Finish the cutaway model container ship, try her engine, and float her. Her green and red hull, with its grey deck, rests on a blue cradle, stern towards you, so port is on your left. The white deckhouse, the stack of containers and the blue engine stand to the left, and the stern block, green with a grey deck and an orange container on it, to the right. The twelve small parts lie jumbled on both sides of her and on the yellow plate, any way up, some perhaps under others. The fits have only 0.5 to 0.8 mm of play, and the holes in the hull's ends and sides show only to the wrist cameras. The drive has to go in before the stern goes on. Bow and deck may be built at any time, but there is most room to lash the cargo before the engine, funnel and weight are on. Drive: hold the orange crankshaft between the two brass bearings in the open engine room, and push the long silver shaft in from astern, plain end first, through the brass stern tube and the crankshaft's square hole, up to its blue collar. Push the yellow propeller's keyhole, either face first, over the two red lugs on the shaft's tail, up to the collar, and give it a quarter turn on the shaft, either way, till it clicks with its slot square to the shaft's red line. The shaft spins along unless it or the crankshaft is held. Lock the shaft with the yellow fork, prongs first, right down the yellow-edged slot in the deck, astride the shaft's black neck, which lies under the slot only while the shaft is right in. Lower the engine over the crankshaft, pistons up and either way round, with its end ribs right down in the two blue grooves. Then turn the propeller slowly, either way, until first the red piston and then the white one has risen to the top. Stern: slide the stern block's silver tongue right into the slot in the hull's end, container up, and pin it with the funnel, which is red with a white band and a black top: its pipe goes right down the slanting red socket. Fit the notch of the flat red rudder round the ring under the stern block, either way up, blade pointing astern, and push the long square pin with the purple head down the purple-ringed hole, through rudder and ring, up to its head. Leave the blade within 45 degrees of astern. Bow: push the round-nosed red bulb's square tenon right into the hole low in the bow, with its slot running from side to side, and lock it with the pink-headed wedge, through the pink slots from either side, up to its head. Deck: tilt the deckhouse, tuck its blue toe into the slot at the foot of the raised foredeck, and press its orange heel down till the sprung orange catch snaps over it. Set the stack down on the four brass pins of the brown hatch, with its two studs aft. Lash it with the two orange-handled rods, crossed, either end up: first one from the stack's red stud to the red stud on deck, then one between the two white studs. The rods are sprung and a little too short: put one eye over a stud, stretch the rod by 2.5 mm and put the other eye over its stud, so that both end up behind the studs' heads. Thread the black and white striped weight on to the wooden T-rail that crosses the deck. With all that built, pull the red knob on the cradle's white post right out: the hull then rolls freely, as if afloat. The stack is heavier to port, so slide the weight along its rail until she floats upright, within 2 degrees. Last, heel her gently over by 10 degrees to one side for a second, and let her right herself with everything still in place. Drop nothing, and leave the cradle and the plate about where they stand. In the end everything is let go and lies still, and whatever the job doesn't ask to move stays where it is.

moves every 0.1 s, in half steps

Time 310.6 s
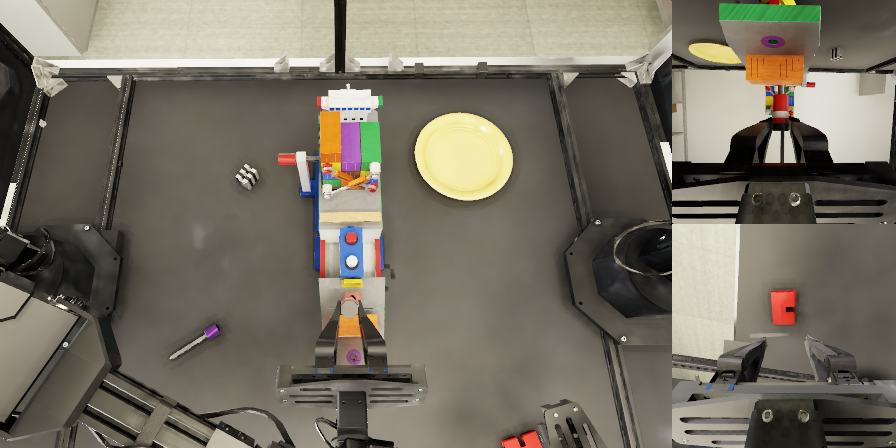C571 R574655223508600505473498596052 L503621268498544590400500498019

L512506507
L510496507
L507488507
L507488507
L506490503
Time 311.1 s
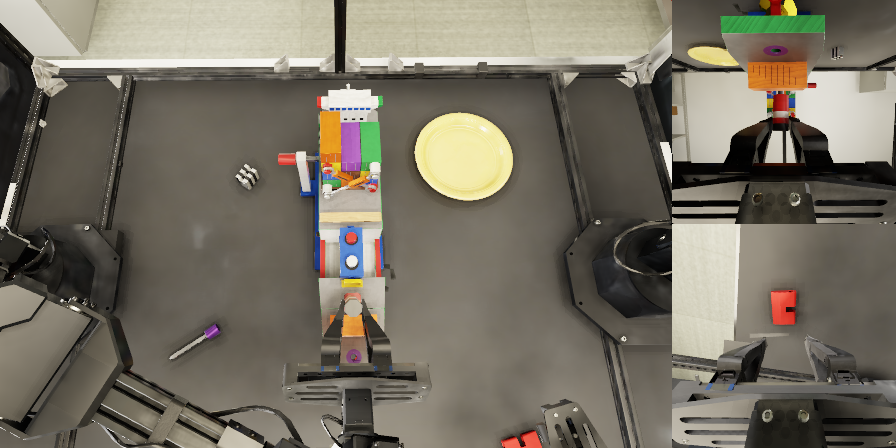C571 R574655223508600505473498596052 L504622268497544590400498498019

L503492503
L503494500
hold
hold
hold
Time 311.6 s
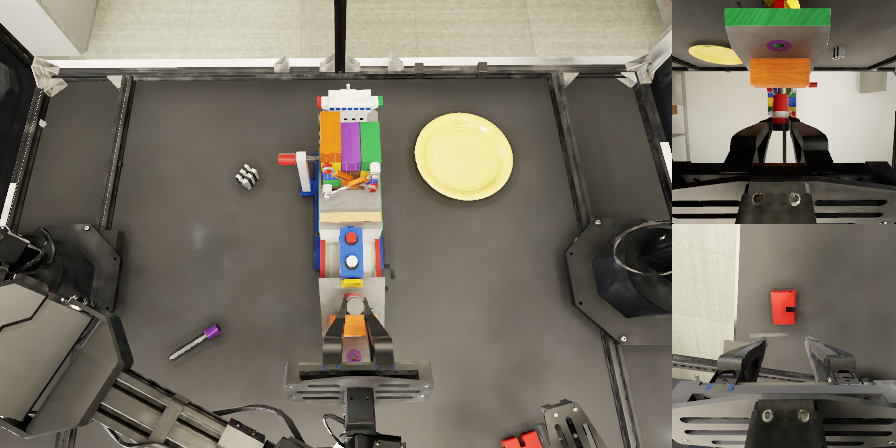C571 R574655223508600505473498596052 L504621269498544590400499498019

hold
L500500500
L500504500501500499490
L499504501
L500508503503502500490
L500510503
L497510503
L497508503
L496508501
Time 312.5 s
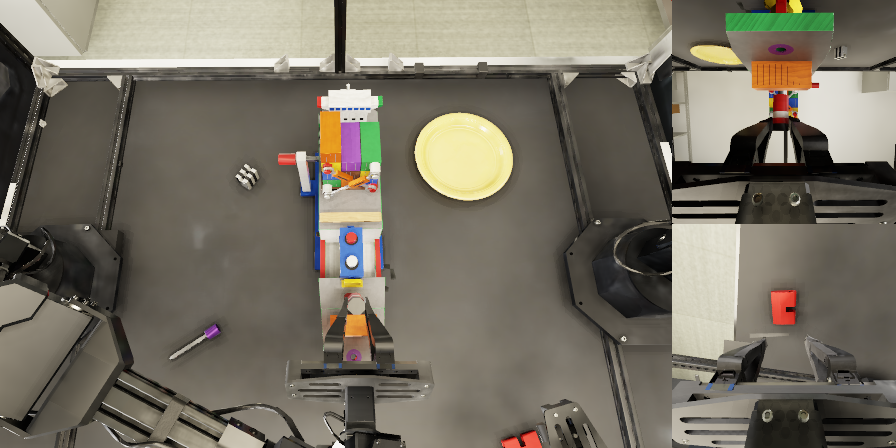C571 R574655223508600505473498596052 L505622269499543590400499499019

L496506501
L496506501
L499506501
L499504501
L499504501
